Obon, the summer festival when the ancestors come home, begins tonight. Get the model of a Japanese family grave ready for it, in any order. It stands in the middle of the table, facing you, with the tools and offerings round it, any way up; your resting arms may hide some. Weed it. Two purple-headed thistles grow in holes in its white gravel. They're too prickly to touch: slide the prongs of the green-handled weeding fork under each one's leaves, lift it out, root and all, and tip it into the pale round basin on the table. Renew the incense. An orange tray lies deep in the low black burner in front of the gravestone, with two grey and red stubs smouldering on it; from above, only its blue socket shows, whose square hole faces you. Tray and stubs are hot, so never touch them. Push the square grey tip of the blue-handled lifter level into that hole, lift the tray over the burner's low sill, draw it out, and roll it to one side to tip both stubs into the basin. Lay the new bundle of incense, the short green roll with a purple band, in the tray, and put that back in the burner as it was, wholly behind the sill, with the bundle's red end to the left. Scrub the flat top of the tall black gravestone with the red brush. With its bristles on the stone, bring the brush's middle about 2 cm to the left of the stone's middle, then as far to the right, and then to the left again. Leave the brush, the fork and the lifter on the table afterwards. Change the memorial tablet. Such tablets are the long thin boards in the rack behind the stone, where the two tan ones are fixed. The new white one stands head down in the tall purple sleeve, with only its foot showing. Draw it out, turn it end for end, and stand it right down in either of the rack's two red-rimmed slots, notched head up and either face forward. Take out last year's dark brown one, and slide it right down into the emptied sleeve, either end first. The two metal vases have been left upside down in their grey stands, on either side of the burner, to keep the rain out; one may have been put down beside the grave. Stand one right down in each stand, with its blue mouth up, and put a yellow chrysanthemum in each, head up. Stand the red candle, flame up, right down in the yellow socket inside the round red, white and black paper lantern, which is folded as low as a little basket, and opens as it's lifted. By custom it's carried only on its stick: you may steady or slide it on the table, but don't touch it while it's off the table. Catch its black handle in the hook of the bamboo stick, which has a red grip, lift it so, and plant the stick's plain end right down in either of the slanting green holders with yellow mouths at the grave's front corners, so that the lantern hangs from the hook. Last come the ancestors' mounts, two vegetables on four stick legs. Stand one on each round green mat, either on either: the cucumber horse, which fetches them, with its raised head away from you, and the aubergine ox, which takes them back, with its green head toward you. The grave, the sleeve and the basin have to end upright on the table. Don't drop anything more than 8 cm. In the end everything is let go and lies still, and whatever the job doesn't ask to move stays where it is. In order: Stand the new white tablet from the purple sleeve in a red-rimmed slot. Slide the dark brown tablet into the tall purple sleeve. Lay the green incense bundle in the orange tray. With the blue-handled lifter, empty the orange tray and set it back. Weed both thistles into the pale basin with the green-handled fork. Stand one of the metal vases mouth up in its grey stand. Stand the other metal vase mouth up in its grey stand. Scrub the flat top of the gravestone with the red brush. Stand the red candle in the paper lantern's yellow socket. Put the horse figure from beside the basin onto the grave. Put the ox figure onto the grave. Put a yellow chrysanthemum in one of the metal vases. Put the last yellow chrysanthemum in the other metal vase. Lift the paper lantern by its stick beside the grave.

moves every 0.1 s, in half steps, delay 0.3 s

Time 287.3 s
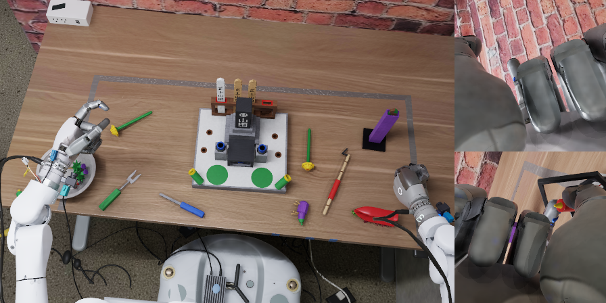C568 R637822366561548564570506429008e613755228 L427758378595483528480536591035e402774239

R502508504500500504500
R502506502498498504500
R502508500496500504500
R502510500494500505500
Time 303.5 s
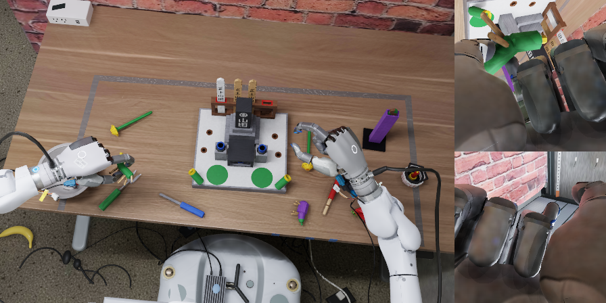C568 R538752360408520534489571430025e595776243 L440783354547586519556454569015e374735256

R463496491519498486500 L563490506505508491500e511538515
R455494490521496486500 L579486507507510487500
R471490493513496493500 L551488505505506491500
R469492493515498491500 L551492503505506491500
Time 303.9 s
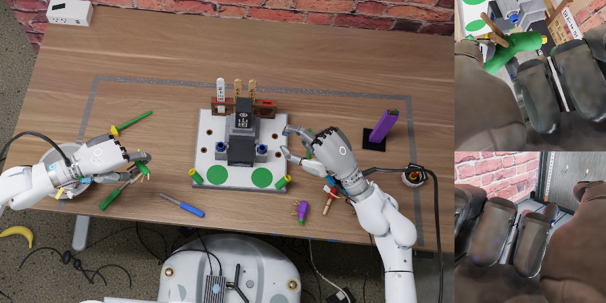C568 R532752359410525536496577436025e593777245 L449782354552583519556449565015e375738258

R461498492519498486500 L563492506507508487500
R455496490521496484500 L579490505509510485500
R471492495513498491500 L553492505505506491500
R469494493515498491500 L553492505507508489500
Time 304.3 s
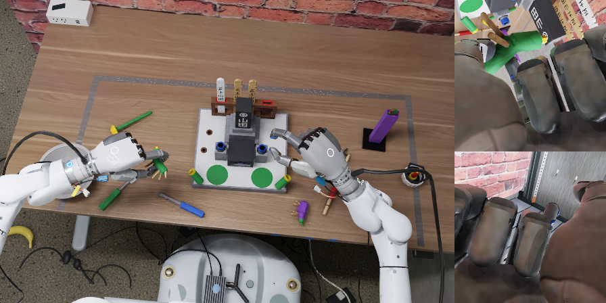C568 R526753358412529537504583445025e591779247 L461780355559578520556443560015e377744262

R463502491519498486500 L563492508509510485500e531550529
R457500488521496484500 L577494507508512481500
R471496491513496491500 L551492505505508487500
R461500490517496488505 L520494504
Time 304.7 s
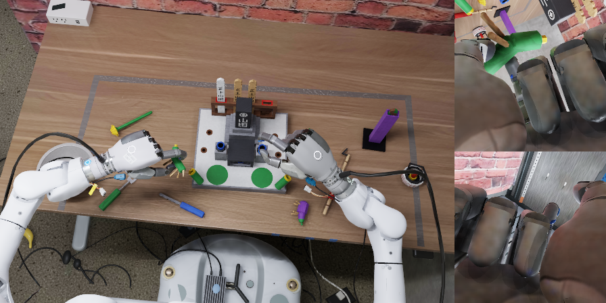C568 R519755357415534540514588455025e588780249 L474779356567571520554434553015e381751267

R447510489526498479505 L502496504
R434510484532496475500
R436510484532494475500
R440514486530494475500
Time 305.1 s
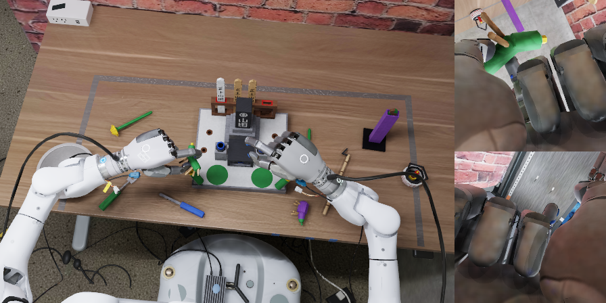C568 R512757356419539544524591465029e586781251 L479779357570568519553432551015e384756271

R443516487530496475500
R443520487530496475500
R444522485530494475500
R465510487519496486500
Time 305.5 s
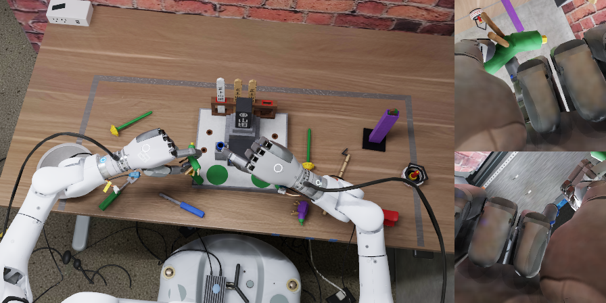C568 R501762354426544551543589485029e584782253 L479778357571568519552432551015e384756271

R471510489517496488500
R471518493519498484500
R469520489519496484500
R479506492511496491500
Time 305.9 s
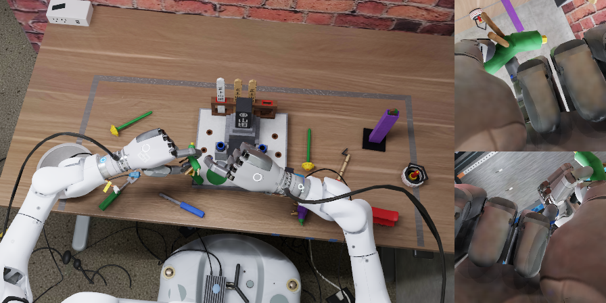C568 R494766353431545557554584499029e584781254 L479778357570568519552432551015e384756271

R483506494509498493500
R485508495511498491500
R483508494509496491500
R485506495507498493500
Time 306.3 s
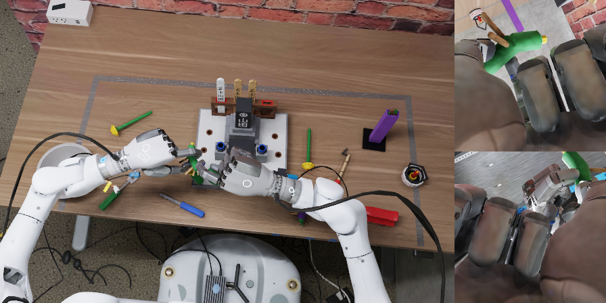C568 R490770352434546560561579507029e585781254 L479778357570568519552432551015e384756271

R485504495509498493500
R485506493509498493500
R485506493509498493500
R489502495506498497500
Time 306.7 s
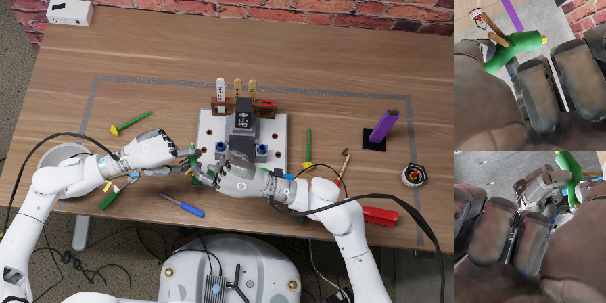C568 R487772352437546562566575512029e586781255 L479778357570568519552432551015e384756271

R494498497
R498496498
hold
hold
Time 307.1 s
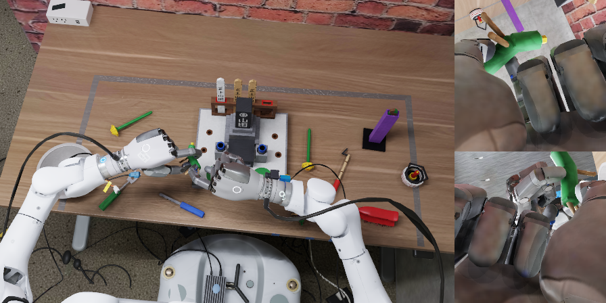C568 R486774351437545563567572515029e586780255 L479778357570568519552432551015e384756271

R489504509
R482508518
R485506515
R487502513
R487504513
R485504511500502500500
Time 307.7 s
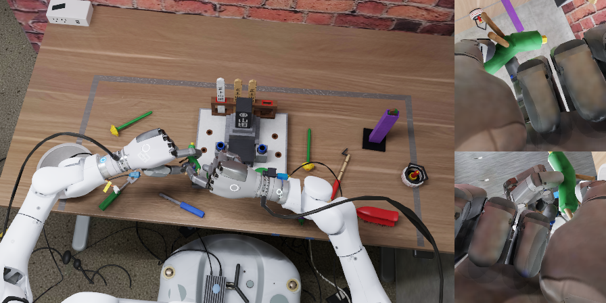C568 R484775353437545563567572515029e585781257 L479778357570568519552432551015e384756271

R491502507
R491502507
R491504509
R491502507
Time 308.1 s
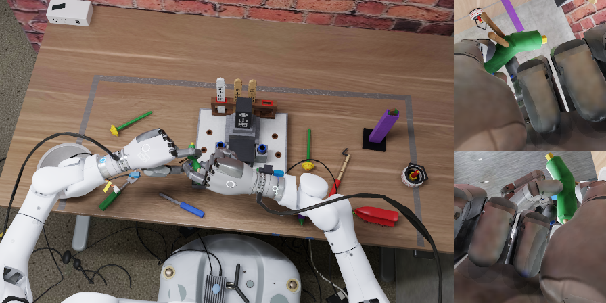C568 R482776355438545564568572514029e583781259 L479778357570568519552432551015e384756271

R491500507
R491500507
R494500505502500502495
R496500500502500502495
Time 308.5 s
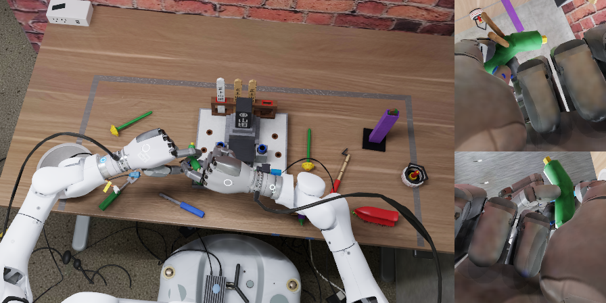C568 R481777357438546564568572514029e583781260 L479778357570568519552432551015e384756271

R498500498500500500491
R498500498498498500491
R498500498500498500491
R498500500500500500493
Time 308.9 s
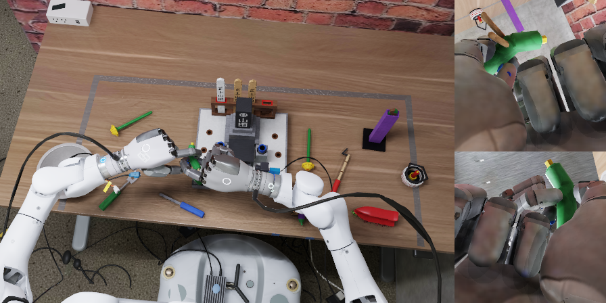C568 R480777358438545564567572515020e582781260 L479778357570568519552432551015e384756271

R498500500500500500494
R498500500500500500495
R498500500500500500495
R498500500500500500505
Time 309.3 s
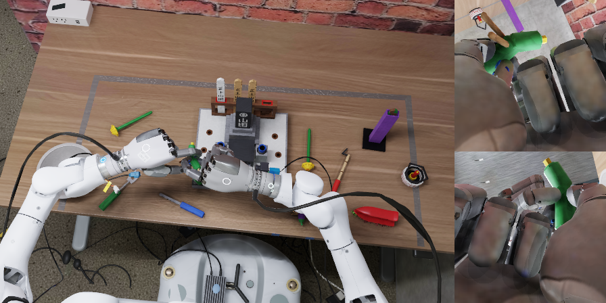C568 R480777358438545564567573515015e582781261 L479778357571568519552432551015e384756271

hold
hold
hold
L500500498500500500520
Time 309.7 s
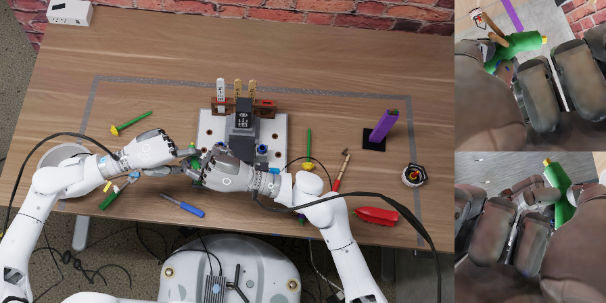C568 R480777358438545564567573515015e582781261 L479778357571568519552432551014e384756271

L500500498500500500520
L500500498500500500512
hold
hold
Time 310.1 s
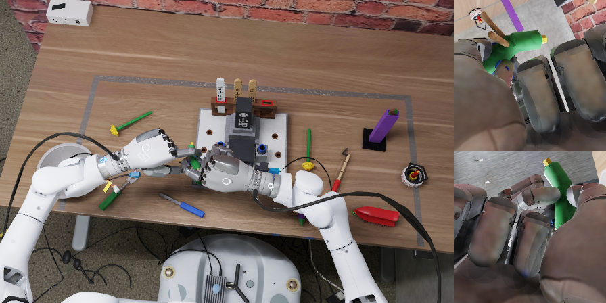C568 R480777358438545564567573515015e582781261 L479778357571568519552432551029e384756271

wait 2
L484482496
L465466491
L455456488
L455458486
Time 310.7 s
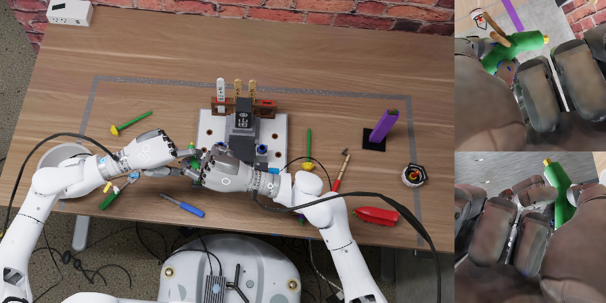C568 R480777358438545564567573515015e582781261 L477776356571568519552432551030e383753269

L473476491
L490492497
hold
hold
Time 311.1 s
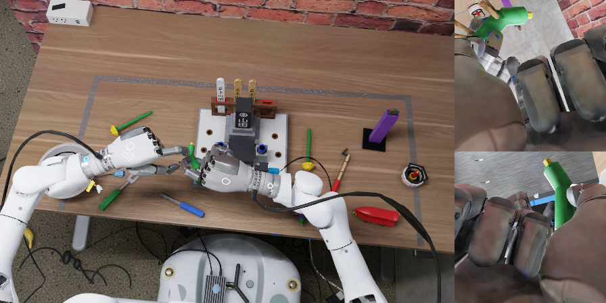C568 R480777358438545564567573515015e582781261 L470770355570568520552431551030e380749267

hold
R518502502503508486500 L490478503495490488500
R537504505505516471500 L479456510488480477500
R548504499509518467500 L469454513483478471500
R550508499509516467500 L469460513481478474500
R558518501509516467500 L467466517479478474500
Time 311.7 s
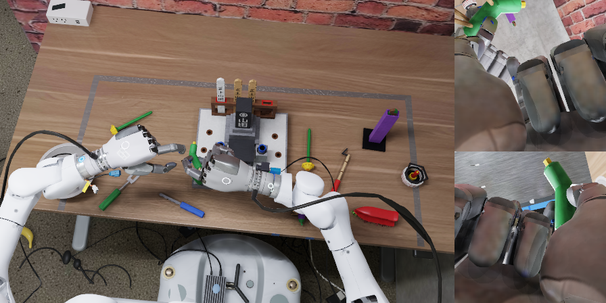C568 R484778359446550568575565511015e584780260 L468765356575563522543430556030e379748264

R565522504511516467500 L465470515477480474500
R566532502511516467500 L465478515478482476500
R564536502511514469500 L467482515478484478500
R544528498508508479500 L477490510485488485500
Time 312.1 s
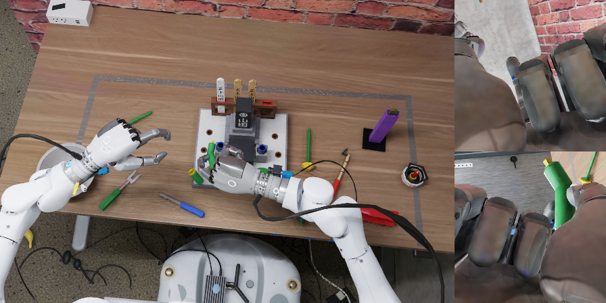C568 R497781361470555578590543504015e592777256 L461755359583549525517433572030e378748255

R542532500508508481500 L479494508485490485500
R548540501510510479500 L475490510482490482500
R546542500508508479500 L475492512482490484500
R540548496508506479500 L477496512483492486500
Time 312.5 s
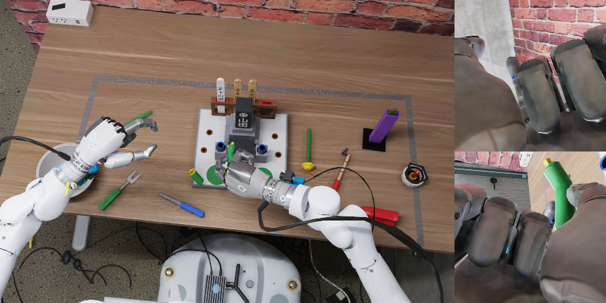C568 R507787362486552584596527499015e598773251 L456752362587541527502442581030e378747250

R542554498512506479500 L475496512482492484500
R542560496510506479500 L475496512482492484500
R540570494508506481500 L475498512482492484500
R536572497510504481500 L475500512480492484500
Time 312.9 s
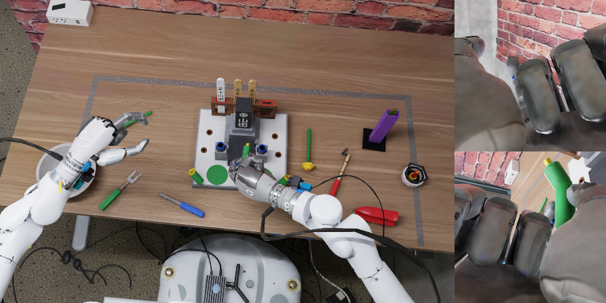C568 R516794364497546589599515496015e602771247 L451750364590535528492451587030e378747248

R532576495508504483500 L475502512480492484500
R526576494507504485500 L471502513478494480500
R520578494505504487500 L465504517474494476500
R509552493501502494500 L464510520471494475500
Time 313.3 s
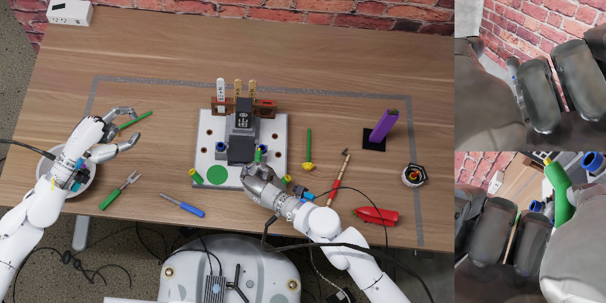C568 R524808364507537593600501493015e604768242 L445749368592526529481466592030e377745245

R501524492 L465512517471494475500
R498504496 L469514515471496473500
R500504498 L471516515471498473500
L471518515473500472500
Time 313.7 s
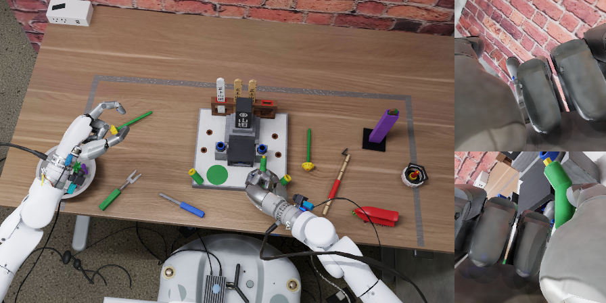C568 R526816364509535593600497491015e604768240 L438750372595513529472490596030e377744244

R500504498 L473522515473500472500
L483518510484500483500
L489518507487502485500
L485516507484502481500
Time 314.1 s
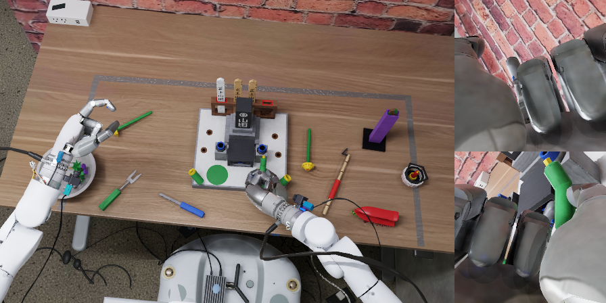C568 R526816364509535593600497491015e604768240 L432752375596500528472512595030e377743243

L485518509484500483500
L492512505491500491500
L494512503493502491500
L492512505491502489500
